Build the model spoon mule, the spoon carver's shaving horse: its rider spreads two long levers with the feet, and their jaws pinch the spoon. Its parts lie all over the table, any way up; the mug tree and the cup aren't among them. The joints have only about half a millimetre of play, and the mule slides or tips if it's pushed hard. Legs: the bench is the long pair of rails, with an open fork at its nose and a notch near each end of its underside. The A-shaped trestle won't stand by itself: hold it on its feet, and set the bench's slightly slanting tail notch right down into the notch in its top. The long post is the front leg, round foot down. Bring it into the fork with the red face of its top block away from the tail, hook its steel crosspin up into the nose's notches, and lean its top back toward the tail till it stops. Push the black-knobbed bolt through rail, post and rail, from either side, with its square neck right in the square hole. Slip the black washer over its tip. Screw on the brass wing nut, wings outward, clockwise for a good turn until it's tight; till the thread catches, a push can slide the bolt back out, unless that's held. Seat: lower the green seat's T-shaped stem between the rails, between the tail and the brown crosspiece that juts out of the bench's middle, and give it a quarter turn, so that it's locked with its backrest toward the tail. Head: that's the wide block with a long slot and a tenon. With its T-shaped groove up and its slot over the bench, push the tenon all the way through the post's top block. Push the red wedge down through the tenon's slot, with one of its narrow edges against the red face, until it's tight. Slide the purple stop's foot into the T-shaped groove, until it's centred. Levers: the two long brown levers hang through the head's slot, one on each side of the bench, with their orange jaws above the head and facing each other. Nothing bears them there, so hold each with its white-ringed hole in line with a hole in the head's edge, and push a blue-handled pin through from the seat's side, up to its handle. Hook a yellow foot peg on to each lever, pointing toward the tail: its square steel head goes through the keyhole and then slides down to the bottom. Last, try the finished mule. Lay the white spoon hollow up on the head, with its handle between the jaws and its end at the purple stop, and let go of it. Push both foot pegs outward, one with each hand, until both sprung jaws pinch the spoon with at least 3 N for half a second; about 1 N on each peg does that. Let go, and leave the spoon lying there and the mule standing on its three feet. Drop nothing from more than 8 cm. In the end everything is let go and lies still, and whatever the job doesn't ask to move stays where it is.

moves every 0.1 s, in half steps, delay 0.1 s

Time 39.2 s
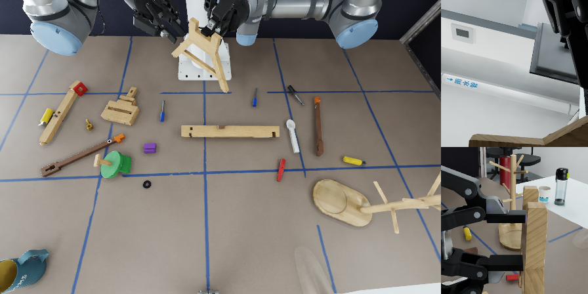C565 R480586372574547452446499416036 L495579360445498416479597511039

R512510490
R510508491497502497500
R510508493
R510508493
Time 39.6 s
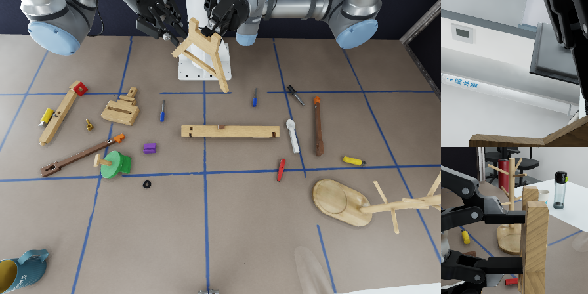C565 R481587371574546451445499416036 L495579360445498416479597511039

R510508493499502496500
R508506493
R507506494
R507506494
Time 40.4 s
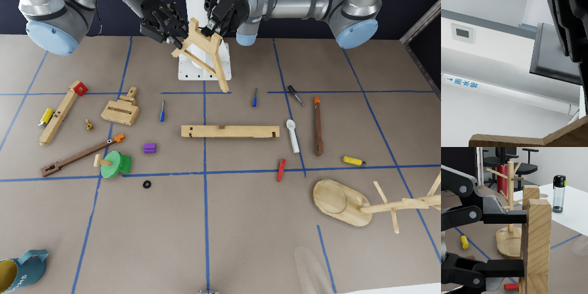C565 R483589370575544450445499417036 L495579360445498416479597511039

R505504496499500498500
R505504496
R505504496499502498500
R505506494
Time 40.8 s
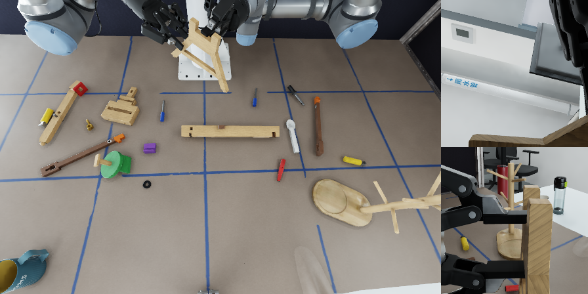C565 R484589370575543450445500417036 L495579360445498416479597511039

R505506494499502496500
R505506496
R503504497
hold
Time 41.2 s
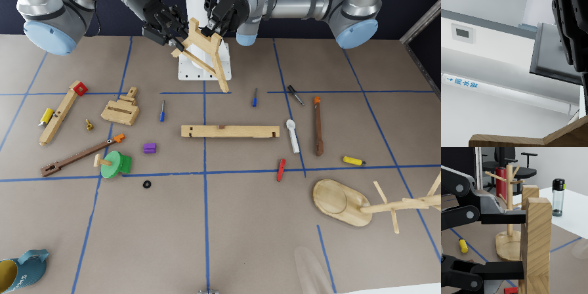C565 R485590369575542449444500417036 L495579360445498416479597511039

R502502499500500500464
R500502500500500500464
R500500500500500500464
hold
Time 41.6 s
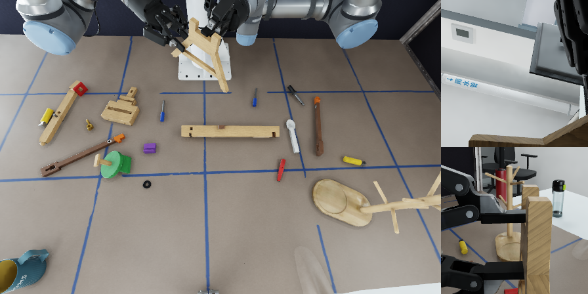C565 R485590369575542449444500417028 L495579360445498416479597511039

R501500502500500500480
R501500502500498500485
R501500502500498500485
R501500502500498500485
hold
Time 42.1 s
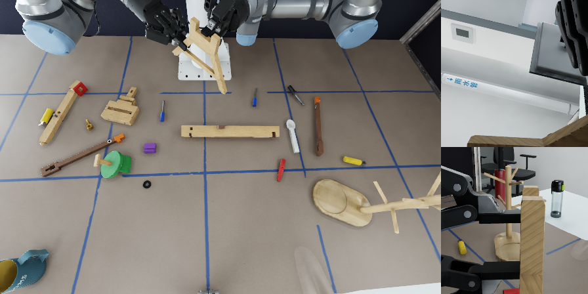C565 R485590369575542449444500417015 L495579360445498416479597511039

hold
hold
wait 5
L500498500501500502520
L500498500501500502520
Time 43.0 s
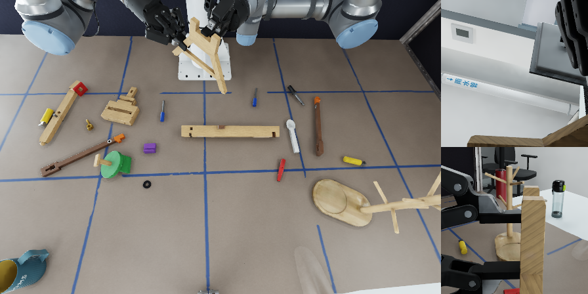C565 R485590369575542449444500417015 L495579360445498416479597511039

L500498500501500502520
L500498500501500502520
L500498500498500501520
L500500500500500500506
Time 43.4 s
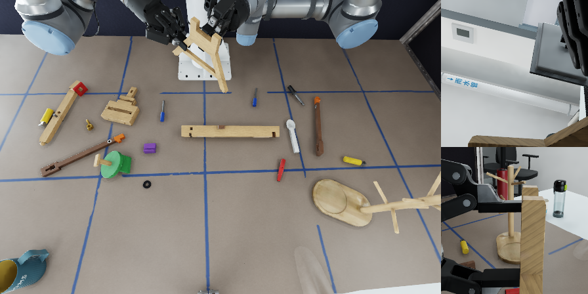C565 R485590369576542450445500417015 L495579360445497416478597511055

hold
hold
hold
hold
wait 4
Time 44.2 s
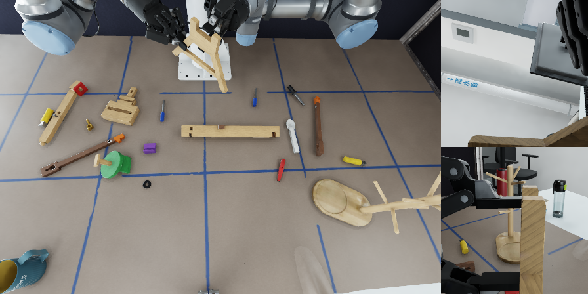C565 R485590369576542449444500417015 L495579360445497416478597511058

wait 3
L514500525498502501500
L544500577
L576504621
L585506631
L570506602
L549504567
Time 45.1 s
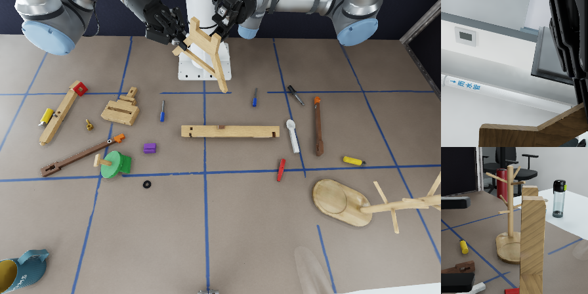C565 R485590369576542449444500417015 L502579372445496417478597510058

L527504536
L514502519
L505502509
L502502506
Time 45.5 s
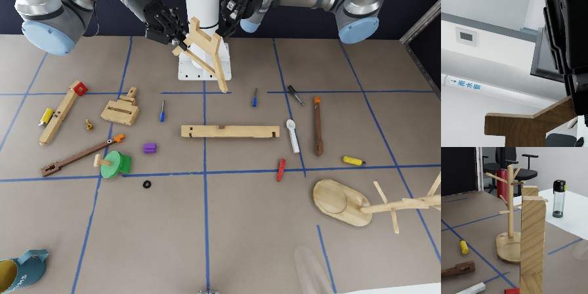C565 R485590369576542449444500417015 L506579377445497417478597510058

hold
hold
hold
hold
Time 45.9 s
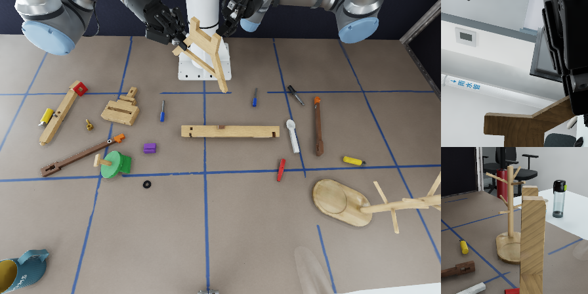C565 R485590369576542449444500417015 L507579378445497417478597511058

hold
L525502501
L580504503
L635502506
L648498506
L618496504
L578496502
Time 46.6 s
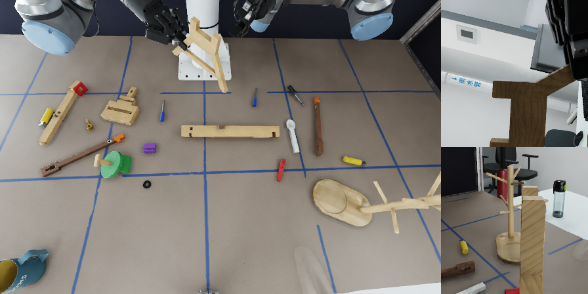C565 R485590369576542449444500417015 L519580379445497417478597511058

L542496502
L521498500
L511498501
L504498501
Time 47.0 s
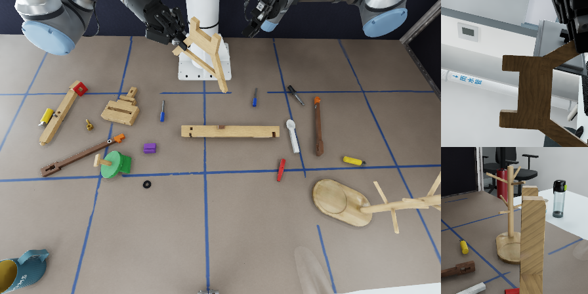C565 R485590369576542449444500417015 L526579379445497417478597511058

hold
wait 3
R503498497499502498490
R509490487496504495490
R517478472490508488490
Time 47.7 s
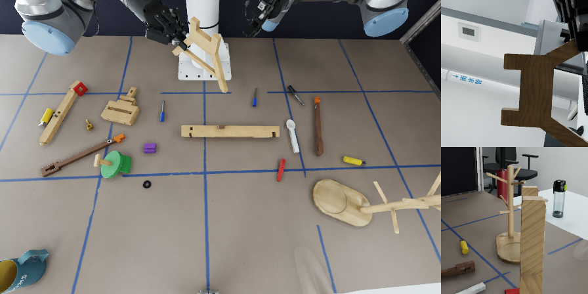C565 R485590369576542449444500417015 L527579379445497417478597511058

R526464453484512482490
R533448434476518474490
R535432414469524467490
R531420401466530462490
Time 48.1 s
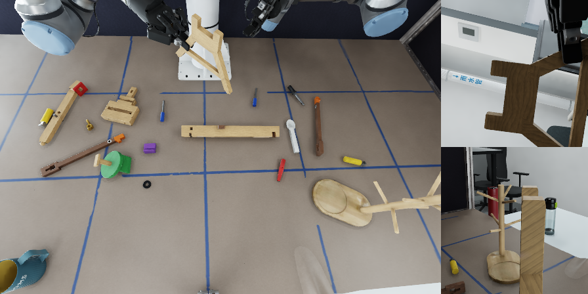C565 R488586364576533444441499420015 L527579379445497417478597511058

R524408391464536456490
R513402383463542453490
R498398382464548450490
R482400382468552447490
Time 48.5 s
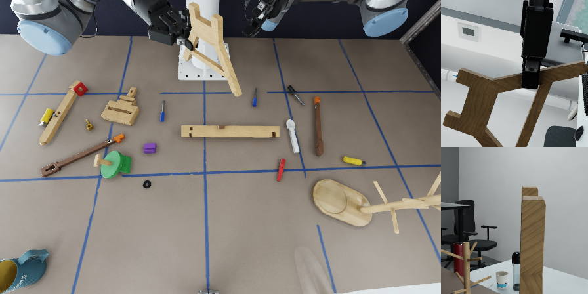C565 R492576352571511430430499429015 L527579379445497417478597511058

R466408385471556446490
R450418390475558445490
R438432397482558445490
R428448405487558448490
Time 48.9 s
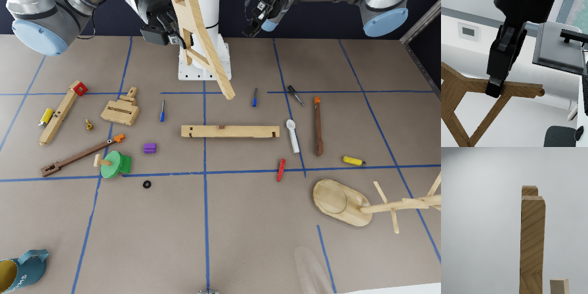C565 R489564338553486416416508446015 L527579379445497417478597511058

R422464415491554450490
R421480425496550453490
R424492435501546456490
R432502445505540461490
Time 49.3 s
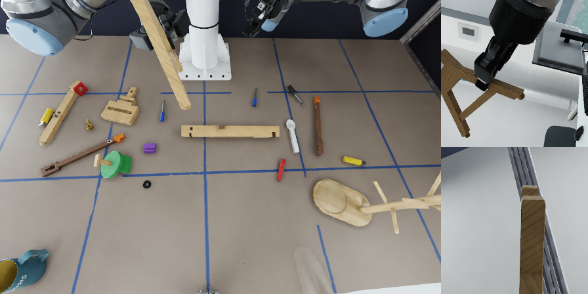C565 R480559327528473408410525465015 L527579379445497417478597511058

R441510455506534465490
R452512466507526473490
R465510475504518480490
R476508484503512489490
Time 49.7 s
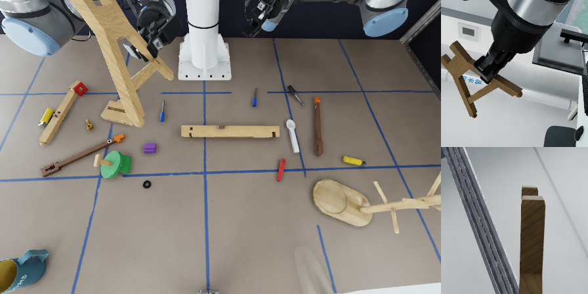C565 R473559321510473404410539479015 L527579379445497417478597511058

R487506491502506493490
R492504494
R495502497
hold
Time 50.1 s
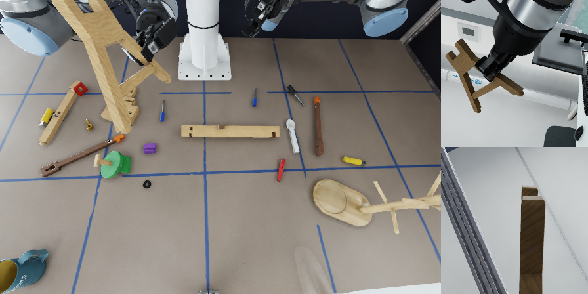C565 R471560320506473404411543483015 L527579379445497417478597511058

hold
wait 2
R498498499500502500490
R490498495501506496490
R480498487503512489490
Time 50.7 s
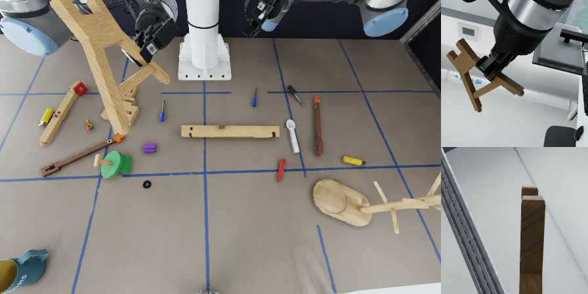C565 R471560320505474404411544484015 L527579379445497417478597511058

R465500479507518481490
R452504471511524474490
R439510464517528466490
R434520461523532458490
